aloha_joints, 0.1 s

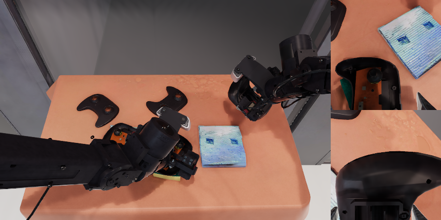R joints 6 98 65 -24 -16 -41, 417 -226 116, 46 30 -84, 73 -67 16, 67. L joints -56 97 49 4 -18 -16, 282 -19 94, 60 -39 -70, -53 -85 1, 82. Camera -38 -1 649, 62 0 -79, 0 -100 0
[-0.970, 1.686, 0.854, 0.063, -0.318, -0.279, 1.00, 0.099, 1.709, 1.135, -0.411, -0.275, -0.720, 0.82]

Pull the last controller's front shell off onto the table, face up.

[-0.914, 1.683, 0.894, 0.052, -0.165, -0.341, 1.00, 0.094, 1.589, 0.974, -0.216, -0.304, -0.848, 0.32]
